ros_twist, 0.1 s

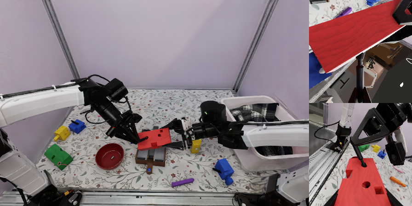R 158 -19 209, -5 97 -23, 93 13 35, 60. L 125 80 237, -50 -72 -48, 12 -61 78, 9. Camera -172 9 649, 77 2 -64, 2 -100 -1

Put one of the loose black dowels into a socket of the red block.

right_twist: {linear: {x: 0.000, y: 0.000, z: 0.000}, angular: {x: 0.00, y: 0.00, z: 0.00}}
right_gripper: {position: 0.020}
left_twist: {linear: {x: 0.003, y: -0.001, z: -0.004}, angular: {x: 0.00, y: 0.00, z: 0.00}}
left_gripper: {position: 0.000}
